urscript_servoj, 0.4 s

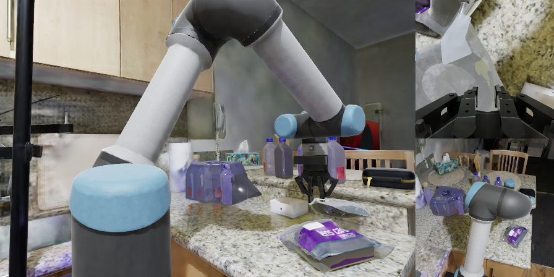R joints -188 -61 97 -125 -90 -201, 633 48 73, 0 0 -100, -22 98 0, 20. Camera -87 -286 271, 62 78 3, 78 -62 -3
servoj([-3.2794, -1.0715, 1.6926, -2.1868, -1.5698, -3.4995])
rq_move(195)

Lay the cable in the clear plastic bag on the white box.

servoj([-3.2788, -1.0852, 1.6827, -2.1707, -1.5700, -3.4978])
rq_move(255)
